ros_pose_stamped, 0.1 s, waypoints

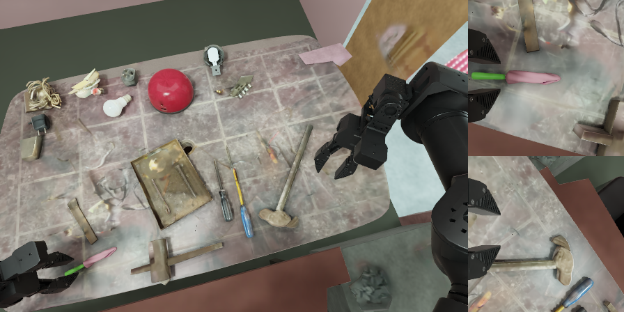R 405 -450 119, -26 20 -95, 60 80 0, 42. L 329 279 49, 5 -17 -98, -96 -27 0, 35. Camera 275 -156 774, 33 -8 -94, -24 -97 0
right_pose: {position: {x: 0.4053, y: -0.4498, z: 0.1190}, orientation: {x: -0.313, y: -0.935, z: -0.053, w: 0.157}}
right_gripper: {position: 0.0423}
left_pose: {position: {x: 0.3290, y: 0.2794, z: 0.0492}, orientation: {x: 0.794, y: -0.601, z: 0.070, w: 0.052}}
left_gripper: {position: 0.0347}

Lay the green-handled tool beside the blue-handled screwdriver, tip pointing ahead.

right_pose: {position: {x: 0.4045, y: -0.4501, z: 0.1188}, orientation: {x: -0.314, y: -0.935, z: -0.054, w: 0.155}}
right_gripper: {position: 0.0433}
left_pose: {position: {x: 0.3295, y: 0.2814, z: 0.0432}, orientation: {x: 0.794, y: -0.601, z: 0.072, w: 0.051}}
left_gripper: {position: 0.0354}
